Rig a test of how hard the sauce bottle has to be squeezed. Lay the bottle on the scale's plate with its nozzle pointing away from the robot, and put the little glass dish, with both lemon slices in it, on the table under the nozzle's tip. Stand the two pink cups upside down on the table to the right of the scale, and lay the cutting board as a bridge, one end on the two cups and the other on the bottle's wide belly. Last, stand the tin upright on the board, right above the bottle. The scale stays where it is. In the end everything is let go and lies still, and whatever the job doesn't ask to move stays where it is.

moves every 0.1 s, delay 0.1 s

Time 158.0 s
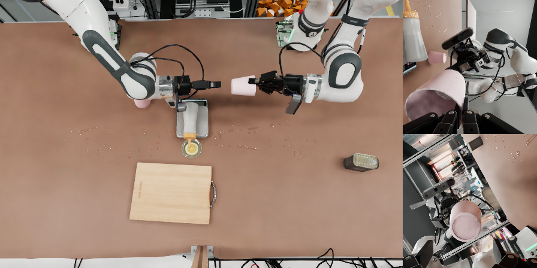C572 R514705365600502504496587549082e381619409 L536699365402511518489401499005e623603431

R542508493502502499500
R534510491502502498500
R527511489502503498500
R523510489502503498500
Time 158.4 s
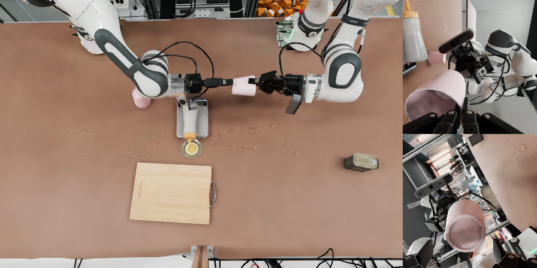C572 R524704366600502505496587549082e386622408 L536699365402511518489401499005e623603431

R518509489502503499500
R515508491
R512508492
R510507493
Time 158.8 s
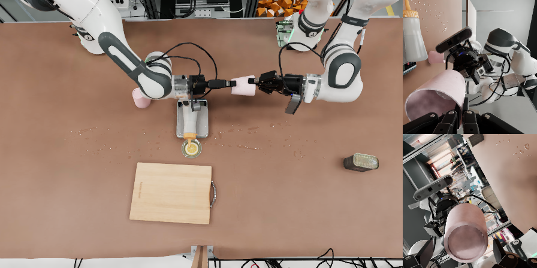C572 R526705365600502505496587549082e387624407 L535699365402511518488401499005e623603431

R510508493
R509508495
R507506496500501499460
R504504497500501499460
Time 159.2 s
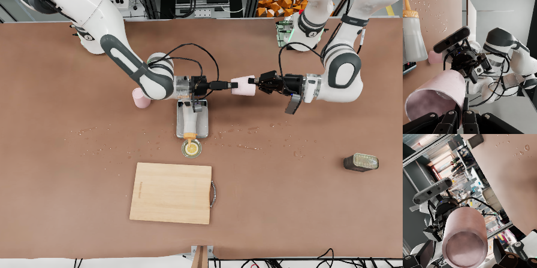C572 R528706364600501503497586551081e388626406 L535699365402511518488401499005e623603431

R501501498499500499460
R499499500498500500460
R499497501498500500460 L500498501
R499497501498500500460 L500498502
